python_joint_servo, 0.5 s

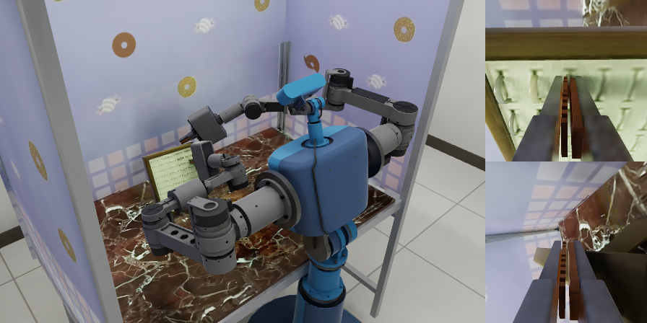R joints 20 103 -42 -83 -31 -95, 576 104 231, 47 74 -49, -27 -41 -87, 2. L joints -6 80 -99 -18 85 5, 511 114 174, 87 -5 -49, -48 8 -87, 1. Camera -654 850 1108, 63 -53 -56, -64 -76 0
right.servo_j([0.346, 1.790, -0.738, -1.451, -0.539, -1.660])
right.gripper.move(0.002)
left.servo_j([-0.096, 1.388, -1.721, -0.307, 1.489, 0.087])
left.gripper.move(0.001)

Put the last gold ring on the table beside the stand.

right.servo_j([0.346, 1.791, -0.738, -1.449, -0.540, -1.663])
left.servo_j([-0.133, 1.378, -1.820, -0.346, 1.571, 0.060])
left.gripper.move(0.000)
